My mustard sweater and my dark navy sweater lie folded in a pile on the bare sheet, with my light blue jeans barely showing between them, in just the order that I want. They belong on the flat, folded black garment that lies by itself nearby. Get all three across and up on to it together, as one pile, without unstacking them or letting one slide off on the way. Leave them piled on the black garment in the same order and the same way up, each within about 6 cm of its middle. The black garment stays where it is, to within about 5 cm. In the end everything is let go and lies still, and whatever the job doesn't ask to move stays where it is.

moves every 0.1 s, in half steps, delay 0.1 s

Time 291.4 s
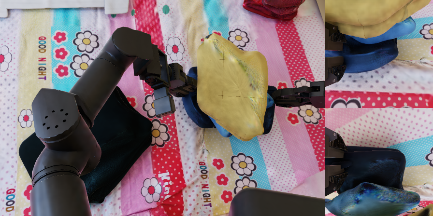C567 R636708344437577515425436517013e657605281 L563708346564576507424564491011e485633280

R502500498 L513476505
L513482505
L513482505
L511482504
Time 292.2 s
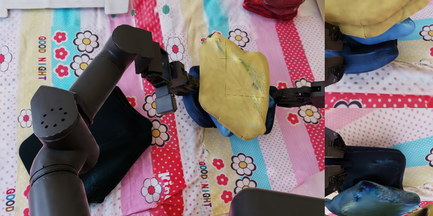C567 R637708344438577515425436518013e658605281 L564706346564576507424565491011e484632280

L508492501
L506494501
L506494501
L504496499
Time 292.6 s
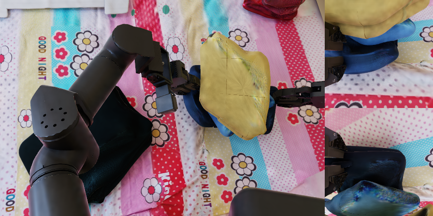C567 R637708343438577515425436518013e658605281 L564706346565576507425565491011e484632280

L504498499
hold
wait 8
R498496500 L504496499500500502490
R498494500 L505490497499500506490
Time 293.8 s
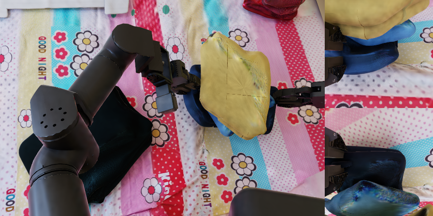C567 R637708343438577515425436518013e658605281 L564705347564576508424565491011e484632280

R496490499 L507478497498500510490
R496484501 L509470498499502514490
R494478501 L513462498499502516490
R494474501 L516456499499502518490
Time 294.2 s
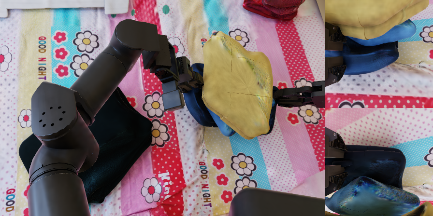C567 R637706343438577515425436517010e659603280 L565700347556583507418556489011e485630281

R494474501502502502492 L517458497499502516490
R494474501502502502492 L515462497499502514490
R496482501500500502492 L509478496500502510490
R498486502 L502488498500502508490
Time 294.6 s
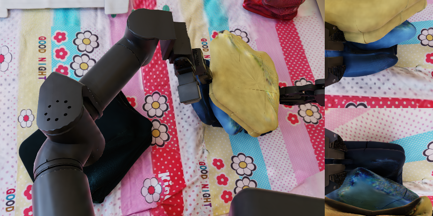C567 R636702343437577515425436518009e660600279 L568692346549587506414549489011e487627283

R500494502 L496502499499500506490e499486506
L494506499e495488503
L488512498
L488512498
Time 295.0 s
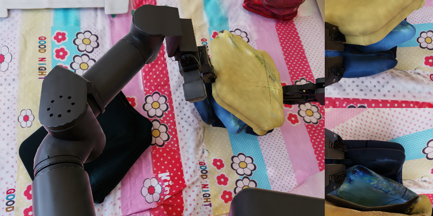C567 R636701343437576515426436518009e660600279 L569690346548587505413548489011e487625284

L488512500
L490512500
L490510498
L492508499
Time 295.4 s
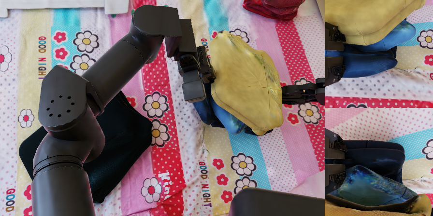C567 R636701343437577514426436518009e660600279 L569691346548588505413548489011e487625283

L494506499
L496504499
L496504499
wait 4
R500496500 L500496500
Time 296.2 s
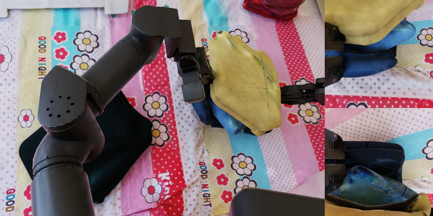C567 R636701343437577514426436518009e660599279 L568691346547588505413547489011e487625283

R500492500 L500492500
R500486500 L502484500
R500482500 L504478501
R500484500 L504478503
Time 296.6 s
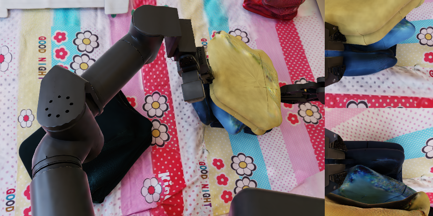C567 R636698343437576515426436518009e661598279 L568690346546589505412546489011e487625283

R502490498 L504482503
R504496499 L502486502
R505500497 L504490503
R504502499 L503492505
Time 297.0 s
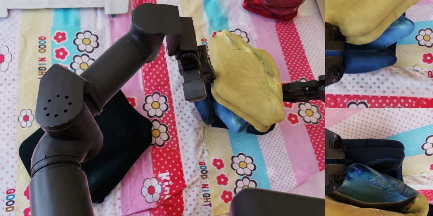C567 R635697344437576515426435518009e661597278 L568689345546589505412546489011e486624284

R504502499 L503492505
R504502499 L503492505
R505502497 L503490505
R502502498 L501492504
L502494502
hold
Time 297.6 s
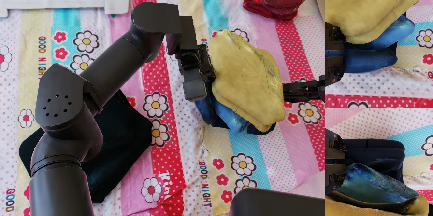C567 R636697343437576515426435518009e661597278 L568688346547588505412547489011e486624284

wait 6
R502502498 L500502500
R502506498 L498506500
R502510500 L498510502500500498491
R502512500 L496516501
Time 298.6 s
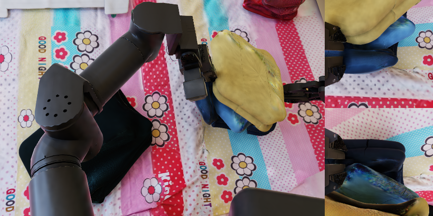C567 R636698343437577515426436518009e661598278 L569688346548588505413548490011e486624284

R500510500 L492516500
R502510500 L492518499500500498491
R502510500 L492520499501500496491
R502508500 L492518499
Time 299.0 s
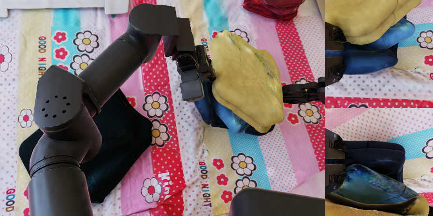C567 R637700343437577515426436518009e661599279 L568690346550586506414550490011e485625283

R502506500 L494514497500500498491
R502506500 L494514497
L494512497e496492501
L496508497e499490504
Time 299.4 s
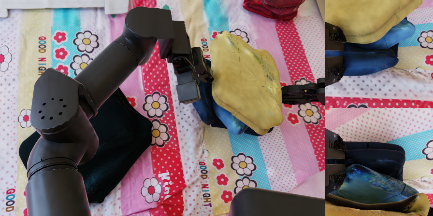C567 R637701343437576515426436518009e660600279 L567691346552585506415552490011e484626283

L494508497
L496508497
L496508497
L496508497
L496508499
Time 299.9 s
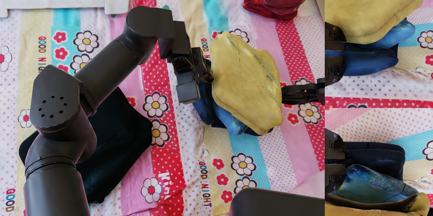C567 R637701343437576515426436518009e660600279 L567691346551586506415552490011e484625283

L498506500
hold
hold
hold
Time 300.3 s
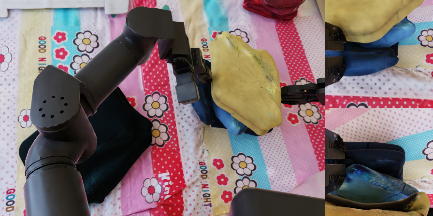C567 R637701343437576515426436518010e660600279 L567692346551586506415551490011e484625283

hold
hold
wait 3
R500500500504502499492 L500498500504500499491
R500500500508502500492 L500498500506502499491
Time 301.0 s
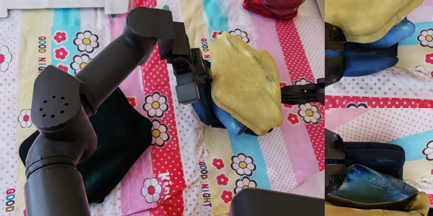C567 R637701343438577516425436517009e662600278 L567692346551586507415551491011e483625283

R498496500514502503492 L498500500513502498491
R498498502518502499492 L500498500519502497491
R496496499520502500492 L500498500519502497491
R492494500520502500492 L502496500519502497491
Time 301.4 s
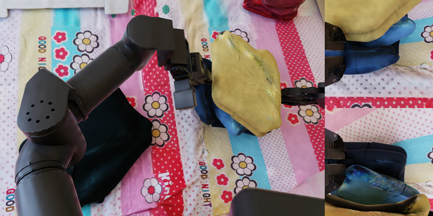C567 R638702343438575525425434511010e668598271 L567692346552584515415553498011e478627281

R491496502516502501492 L500496500516502499491
R492496500512502500492 L500496500512502500491
R496498501506502499492 L502496502506500499491
R496498501 L502494502
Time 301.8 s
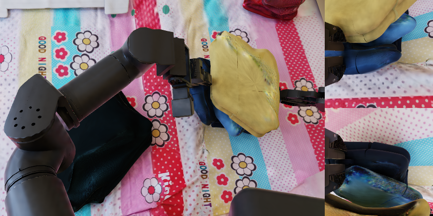C567 R637701343439572532425434507009e673597265 L567693346552583521415552503010e474628279

R496498501 L499494504
R496498501 L499494504
R496498501 L499494504
L502496502
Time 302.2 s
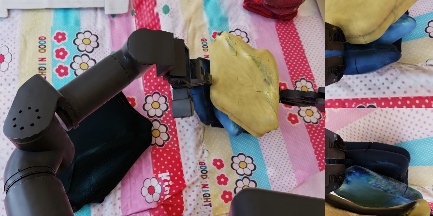C567 R637701343439572532425434507009e674597265 L567692346552583521415553503010e474629278

hold
hold
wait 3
R500496500 L500496502
R500490500 L500492502
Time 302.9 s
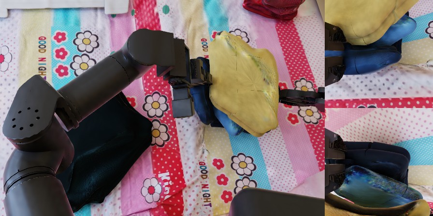C567 R637701343439572532425434506009e674597264 L567692346552582522415553503010e474629278

R500480500502498500492 L500482500502500500491
R502474500 L500474500
R502478500 L504474501502500498492
R500482500502500500492 L504480503
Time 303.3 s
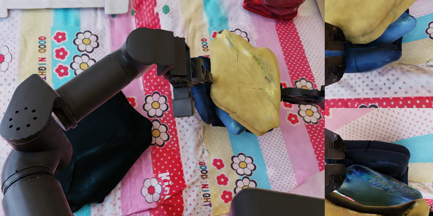C567 R637696344438572533425434505009e675596262 L567689346552583523415552503010e473628278

R500492498 L502490500
L502494500
L502494498
L502494498
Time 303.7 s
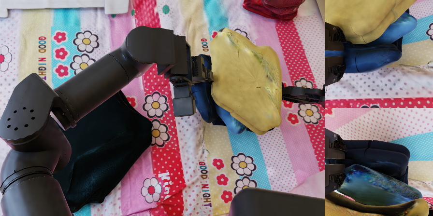C567 R637695343438571533426433505009e675595261 L567688346552582523415552503010e472628278

L502496498
L502496500
hold
hold
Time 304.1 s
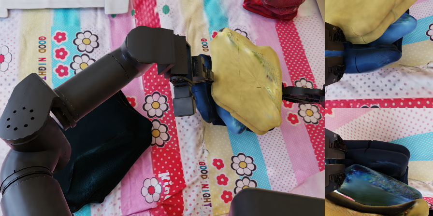C567 R637695343438571533425433505009e675595261 L567688346552582523415553504010e472628278

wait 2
R498496500 L498496500
R494492499 L494492497
R486480497 L487480493
R481472494 L481472490502498498492
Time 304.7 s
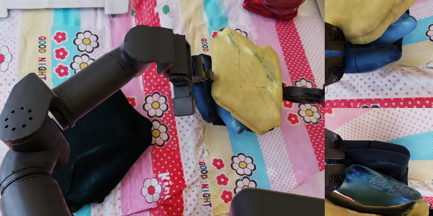C567 R636694343439572533425434505009e676594260 L566686345552582523415553504010e470627278

R471462494502498500492 L472464487
R461458493502496500492 L463462481500496500492
R447454490502494502492 L451462477500494500492
R441454489502494502492 L444462473
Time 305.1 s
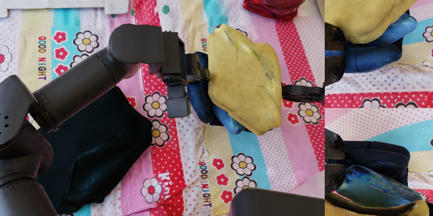C567 R629687341438572532425434503009e678593256 L559678342552582525415553502010e462626274

R436460484500494502492 L440468470500494500492
R436466484500494500492 L439474468500494500492
R453476489 L455484477
R451480489502494502492 L453488477500496502492
